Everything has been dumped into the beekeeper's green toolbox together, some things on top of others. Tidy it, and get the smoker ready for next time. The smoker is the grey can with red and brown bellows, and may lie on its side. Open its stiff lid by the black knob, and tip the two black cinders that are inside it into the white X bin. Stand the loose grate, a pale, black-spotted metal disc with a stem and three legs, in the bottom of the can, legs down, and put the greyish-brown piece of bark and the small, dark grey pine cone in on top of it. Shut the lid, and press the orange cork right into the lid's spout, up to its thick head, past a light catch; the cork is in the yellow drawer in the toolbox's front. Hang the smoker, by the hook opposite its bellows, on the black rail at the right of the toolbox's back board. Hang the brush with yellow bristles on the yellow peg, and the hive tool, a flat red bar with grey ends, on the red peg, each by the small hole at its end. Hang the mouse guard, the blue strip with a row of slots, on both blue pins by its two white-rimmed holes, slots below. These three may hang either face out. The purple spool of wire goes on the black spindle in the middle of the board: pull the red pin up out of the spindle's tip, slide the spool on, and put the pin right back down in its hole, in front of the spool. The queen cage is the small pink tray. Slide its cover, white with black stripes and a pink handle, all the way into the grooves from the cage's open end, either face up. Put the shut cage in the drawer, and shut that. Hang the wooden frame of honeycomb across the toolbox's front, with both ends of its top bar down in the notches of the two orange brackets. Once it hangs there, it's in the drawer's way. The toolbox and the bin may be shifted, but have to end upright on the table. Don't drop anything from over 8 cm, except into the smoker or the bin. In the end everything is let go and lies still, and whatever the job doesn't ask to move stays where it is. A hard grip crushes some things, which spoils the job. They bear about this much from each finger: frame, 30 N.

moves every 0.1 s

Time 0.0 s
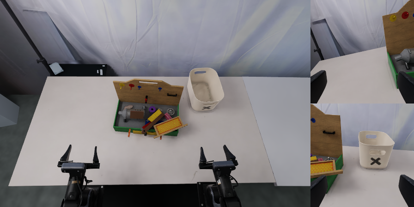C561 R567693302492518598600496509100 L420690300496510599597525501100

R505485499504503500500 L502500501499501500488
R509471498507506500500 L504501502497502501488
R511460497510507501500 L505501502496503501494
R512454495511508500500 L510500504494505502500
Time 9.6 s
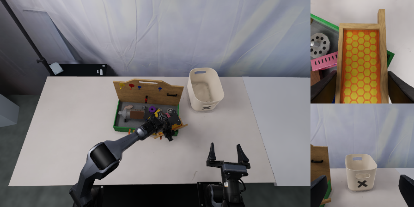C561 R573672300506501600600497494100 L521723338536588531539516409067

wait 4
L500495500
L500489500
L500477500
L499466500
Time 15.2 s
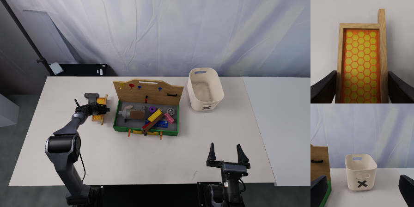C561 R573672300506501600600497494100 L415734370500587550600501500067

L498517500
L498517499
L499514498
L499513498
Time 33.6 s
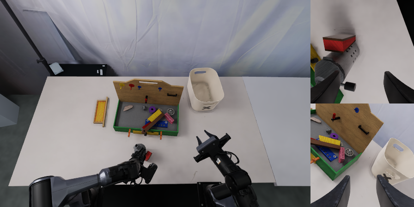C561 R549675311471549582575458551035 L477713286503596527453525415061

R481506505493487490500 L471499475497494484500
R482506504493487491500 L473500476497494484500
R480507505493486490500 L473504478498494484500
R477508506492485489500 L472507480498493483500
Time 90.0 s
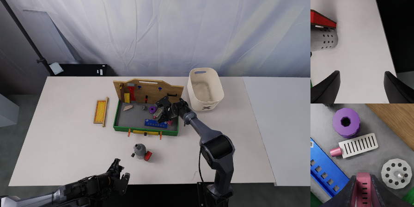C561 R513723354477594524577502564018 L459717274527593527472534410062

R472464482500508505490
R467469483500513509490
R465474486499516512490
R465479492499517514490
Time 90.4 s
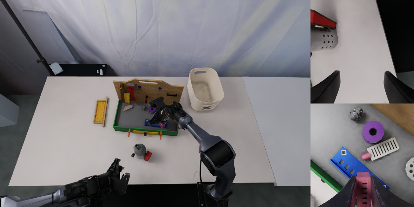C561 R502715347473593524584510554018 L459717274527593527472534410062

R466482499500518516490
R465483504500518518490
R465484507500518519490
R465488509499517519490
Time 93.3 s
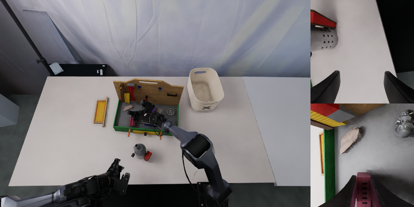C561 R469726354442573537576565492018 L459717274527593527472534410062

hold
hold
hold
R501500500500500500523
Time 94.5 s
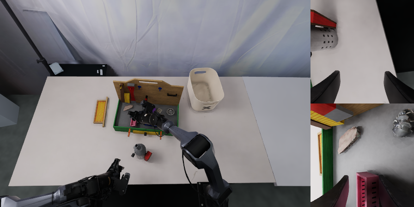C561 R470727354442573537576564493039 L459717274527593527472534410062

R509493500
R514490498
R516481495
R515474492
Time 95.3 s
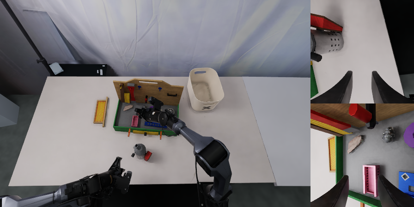C561 R481712351443571540576565492039 L462714276528592527474535410026

R531494483500501495500 L519487511497497503500
R537494481500501495500 L524483514496497503500
R539493481502502495500 L527485517495496502500
R540493481503502495500 L528487520495496502500
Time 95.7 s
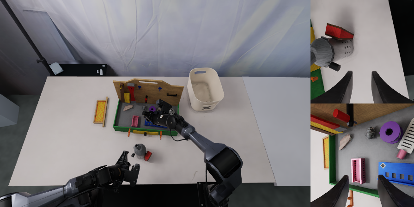C561 R492709345447573542578562491039 L471708281525593525477531408026

R540494481503502495500 L529489521494496502500
R529496487503501496500 L520493515495498502500
R529496487504502496500 L518496518495498502500
R532495485504502496500 L520498522495497502500
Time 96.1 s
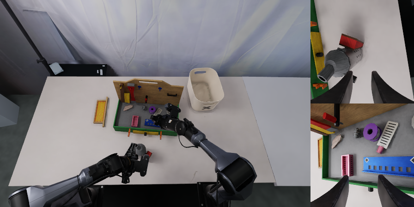C561 R503707340451574546580559491039 L479705288523595522480526406026

R538494482505502496500 L524497528494497502500
R529496487503502497500 L518499520496498501500
R529497486504502496500 L515501522495498501500
R531497484505502496500 L515503527495497501500
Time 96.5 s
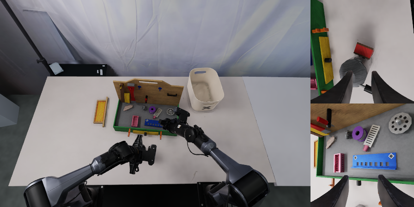C561 R514704335454573551582557492039 L485704297522596518483522404026

R537497480505503495500 L518503533494497500500
R528498486504502496500 L514503524495498500500
R528499485504502496500 L512504525495498500500
R530500483505502496500 L511506530495498500500
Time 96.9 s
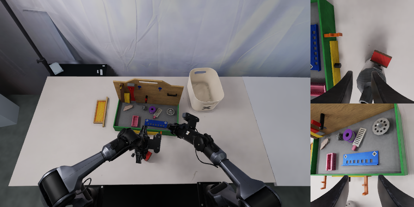C561 R523703330458572555583555492039 L490704305522596515486519403026

R535500480506503496500 L512507537494498500500
R528501483505502496500 L509509540494498499500
R521501488504502497500 L507510540494498499500
R516501491503501497500 L505511540494499498500
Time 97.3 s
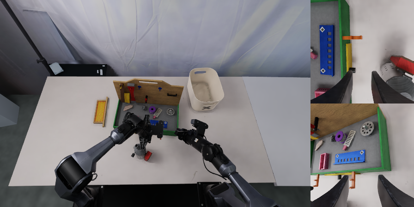C561 R533702324462570561584554492039 L493707321523597511490513401026

R510501495502500497500 L502512540494499498500
R505501498 L499512538494500498500
R503502499 L498512533494500498500
R502502499 L498510524495500498500
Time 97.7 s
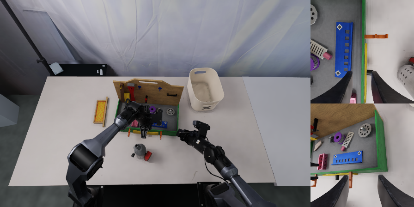C561 R535702324463569562585552493039 L493711334526596506492509401026

R501502499 L498510517496500499500
R501503499 L499511513496501499500
R501502499 L499511511496501499500
R500502499 L498510509496501499500
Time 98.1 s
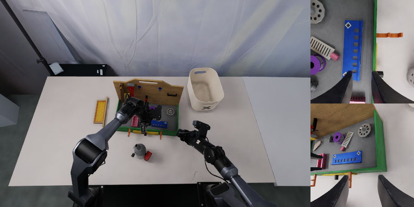C561 R535702324463569562585552493039 L493714340527596504492507401026

L498509507496501500500
L499508506497501500500
L500508503
L500509501497500500500
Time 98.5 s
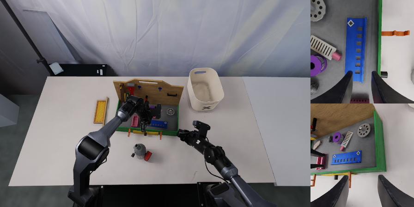C561 R535702324463569562585552493039 L493716342527596502492505400026

L501510500497500500500
L500507500
L500504500
L500502500
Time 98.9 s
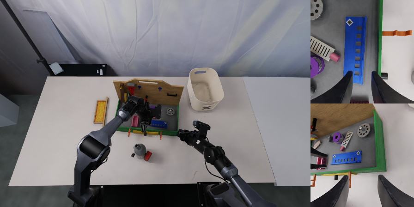C561 R535702324463569562585552493039 L493718342527596501492503400026

hold
L499502500
L499502500
L499502500
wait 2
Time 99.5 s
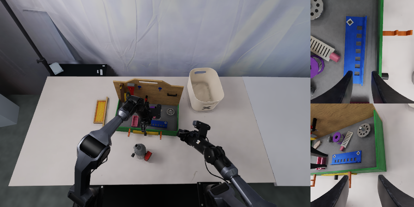C561 R535702324463569562585552493039 L493718342527596500492503400026

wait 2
L502508500499502501500
L503516500498503502500
L503514500499503502500
L503515498
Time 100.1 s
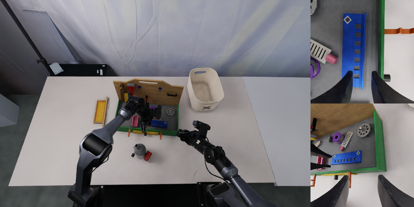C561 R535702324463569562585552493039 L493722342526597498490500401026

L503513499500502500500
L504514498
L503512498
L504511498
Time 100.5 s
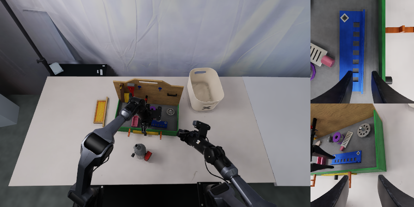C561 R535702324463569562585552493039 L493725342525597497488499401026

L504510498
L505511498
L505512497
L505512498
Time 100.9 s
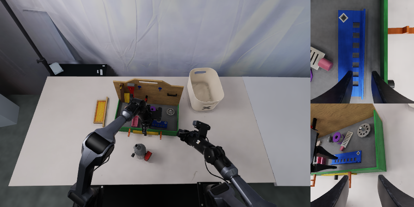C561 R535702324463569562585552493039 L494728342525597497488500401026

L504510498
L503506498
L502504498
L502503498
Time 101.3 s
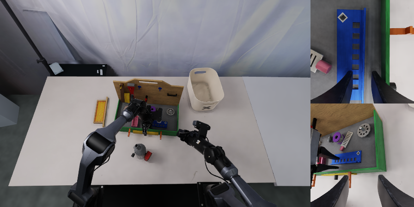C561 R535702324463569562585552493039 L494729342525597497488500401026

L502503498
L502503498
L502502498
L501501498
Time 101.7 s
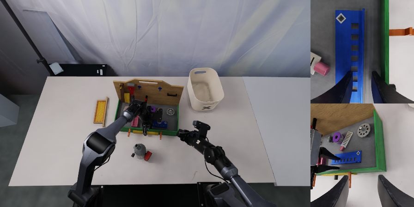C561 R535702324463569562585552493039 L495730342525597497488500401026

hold
hold
hold
hold
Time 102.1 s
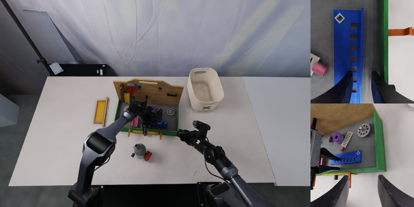C561 R535702324463569562585552493039 L495730341525597497488500401026

L501499500500500500475
L500499500500500500475
L500499501500500500489
hold
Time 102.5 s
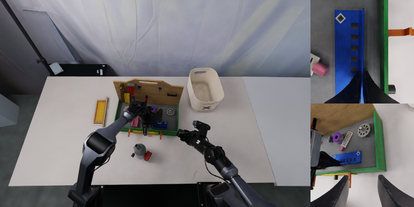C561 R535703324463569562585552493039 L495730341525597497488500401003

hold
hold
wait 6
L500495500
L500490500
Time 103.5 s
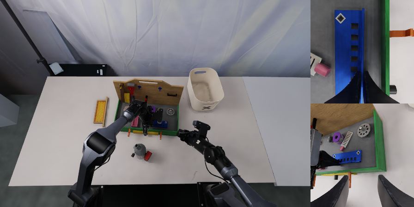C561 R535703324463569562585552493039 L495730342526597497488500401003

L500478500501500500498
L499467499503500499498
L497462502508500497498
L495462506512500495498
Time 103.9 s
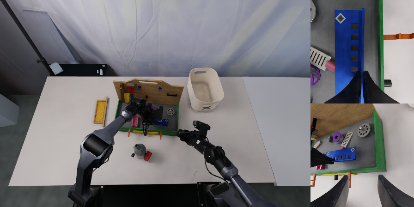C561 R535703324463569562585552493039 L496721342528596501487504401003

L492470510517500494498
L491478513521500493498
L489482517524501492498
L489482518525501492498
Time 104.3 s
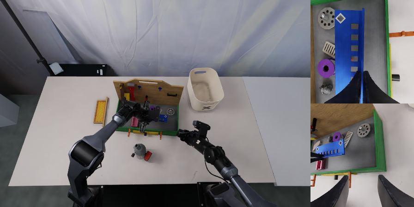C561 R535703324463569562585552493039 L493714345535592520487526404003

L490481518526500492498
L492480517526500492498
L492479517526499493498
L492478518526498493498
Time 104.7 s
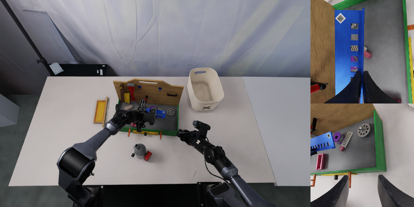C561 R535703324463569562585552493039 L490710349541580543488552415003

L492477518526497494498
L492476518527497495498
L492475518527496496498
L492474518527495496498
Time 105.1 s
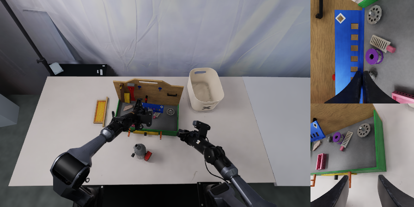C561 R535703324463569562585552493039 L488704355542564565493573433003

L493472517527495497498
L494470517527494498498
L496468517526494499498
L496468517525493500498
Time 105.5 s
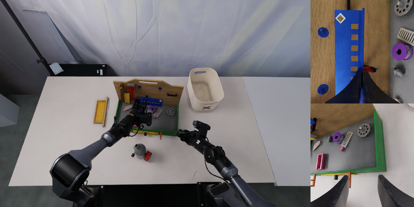C561 R535703324463569562585552493039 L486696360538543582496589455003

L496476516518494500498
L497487514512495501498
L499494511507497501498
L501494510506498500498
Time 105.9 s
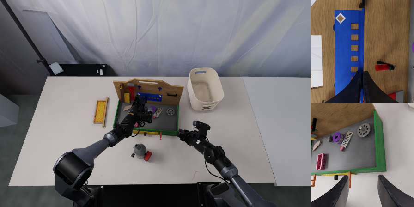C561 R535703324463569562585552493039 L485693365534533588496594466003

L501493508505498499498
L501494508504499499498
L501495509503499499498
L500495508
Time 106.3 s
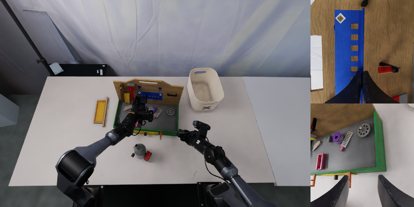C561 R535703324463569562585552493039 L486693367533532589496594468003

L500495505
L499495504
L499495503
L499494503
L498494503
L498495503
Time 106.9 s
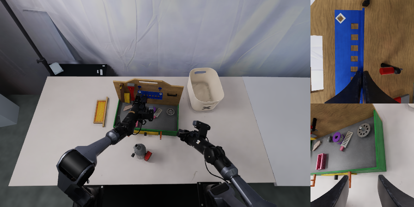C561 R535703324463569562585552493039 L486693367533531589497595468003

L499496502
L500498501
hold
hold
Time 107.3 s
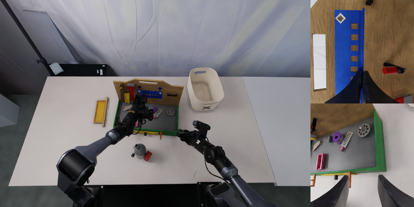C561 R535703324463569562585552493039 L486692368533530590497595469003

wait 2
L499500502
L498500505500498500498
L496500506
L497500504
L497501502
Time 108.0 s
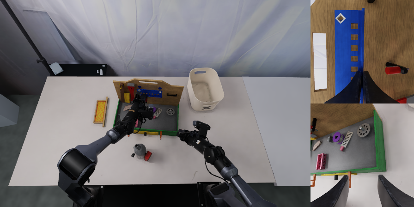C561 R535703324463569562585552493039 L486692369532529590497595470003

L498501501
L498501501
L498501501
L498501501
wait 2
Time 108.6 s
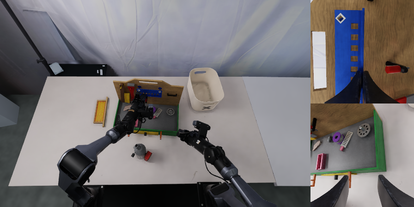C561 R535703324463569562585552493039 L485692369532530590497595470003

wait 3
L501501499
L501502499
hold
hold
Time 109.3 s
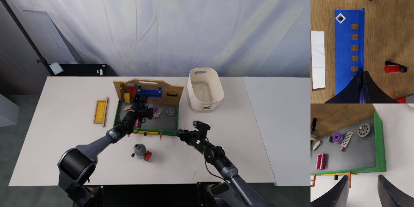C561 R535703324463569562585552493039 L485692370531530590497595469003

L501501501
L501501502
L501501503
L501500503
L500500503
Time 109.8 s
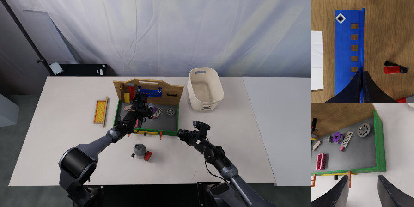C561 R535703324463569562585552493039 L485693370531530590497595469003

L500501504
L501501504
L500501504
L500501502
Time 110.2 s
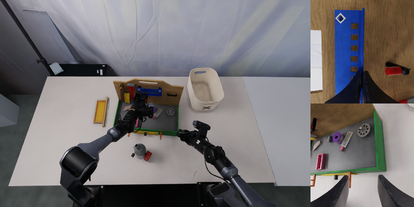C561 R535703324463569562585552493039 L485693371531530590498595469003

hold
hold
hold
L500501502
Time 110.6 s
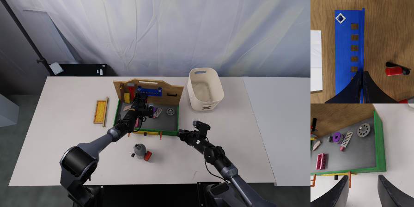C561 R535703324463569562585552493039 L485693372531530590498595470003

L501501504
L501501505
L501501505
L501501503
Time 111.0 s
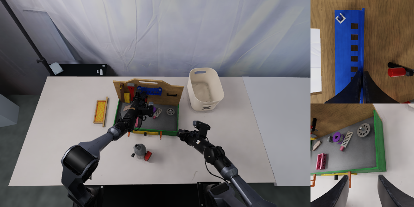C561 R535703324463569562585552493039 L485693373531529591498595470003

L501501501
L501501500499501500514
L501501499499501500514
L502501499499501500510
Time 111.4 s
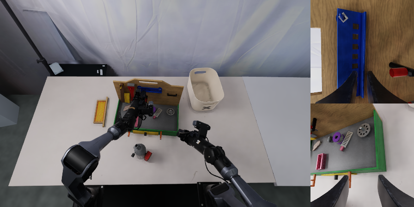C561 R535703324463569562585552493039 L485693374531529591498595470014

L502502498
L502502499
L501502499
hold
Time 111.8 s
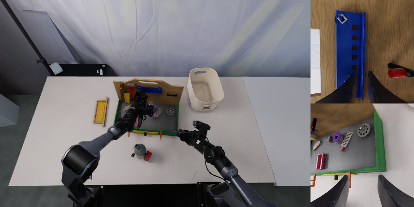C561 R535703324463569562585552493039 L485694374531530590498595469015

L499500495
L498498491
L496496479
L493492470
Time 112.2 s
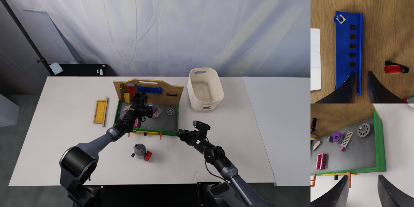C561 R535703324463569562585552493039 L484693370532531590497595469015

L493490466500499498515
L492490468500497496515
L494492477498494491508
L495496485496492487500
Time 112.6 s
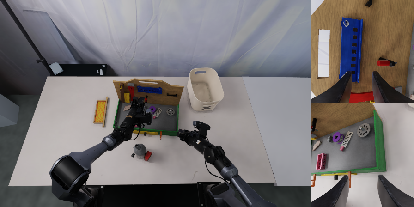C561 R535703324463569562585552493039 L483691361531531590504594467028

L497499492494490483500
L497500495494489480500
L498501496493489479500
L498501497493488479500
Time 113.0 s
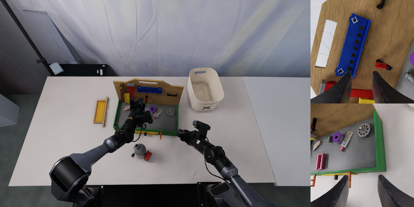C561 R535703324463569562585552493039 L483691359527531591527589462029

L499503497493488479500
L499503497493488479500
L500503498493488479500
L500503499493488479500
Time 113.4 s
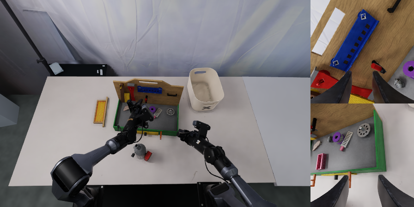C561 R535703324463569562585552493039 L484692358523532592551576461029

L501504499494488479500
L500504498494488479500
L501504498494488479500
L501504498493488479500
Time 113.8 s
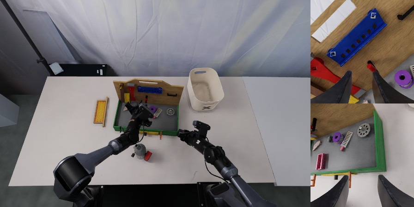C561 R535703324463569562585552493039 L484693358519533592572559464029

L501505498493487479500
L500505497493487480500
L500506497494487480500
L501506497494487480500
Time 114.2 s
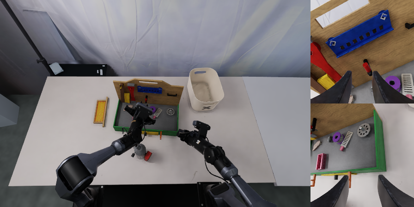C561 R535703324463569562585552493039 L485694357514536592588538472029

L501507496494487480500
L501507496493487480500
L501508496493487481500
L501508496493487481500
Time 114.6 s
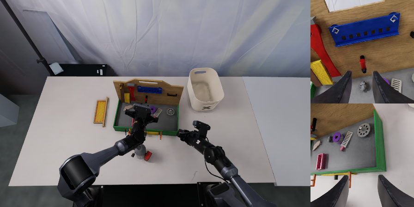C561 R535703324463569562585552493039 L486696356510539591597515483029

L501509500495489485500
L501509503497492490500
L501508505498494493500
L500506504498496496500
